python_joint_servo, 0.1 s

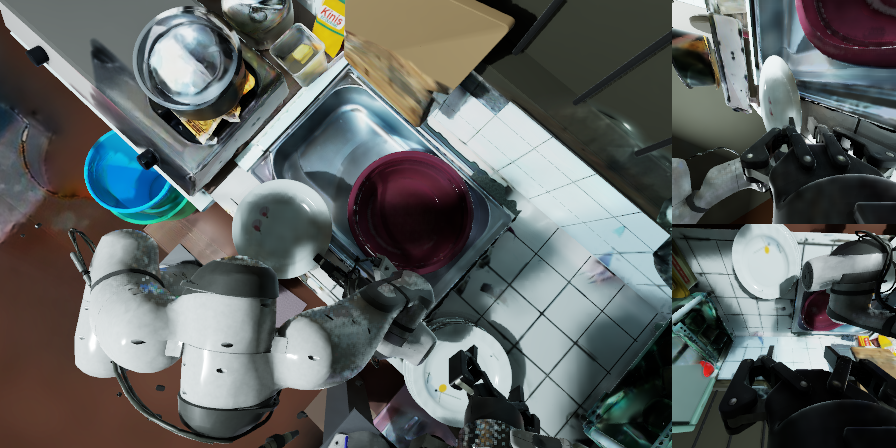R joints 4 -62 10 -160 5 127 7, 352 -233 388, 50 0 -87, 0 100 0, 89. L joints -56 36 1 -120 28 99 102, 291 101 14, -3 87 -49, 2 -49 -87, 31. Camera 303 59 1082, 8 7 -99, 67 -74 0
right.servo_j([0.061, -1.091, 0.180, -2.791, 0.083, 2.220, 0.125])
right.gripper.move(0.089)
left.servo_j([-0.980, 0.630, 0.022, -2.092, 0.490, 1.725, 1.779])
left.gripper.move(0.031)

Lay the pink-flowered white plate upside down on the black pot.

left.servo_j([-0.969, 0.600, 0.025, -2.149, 0.501, 1.759, 1.777])
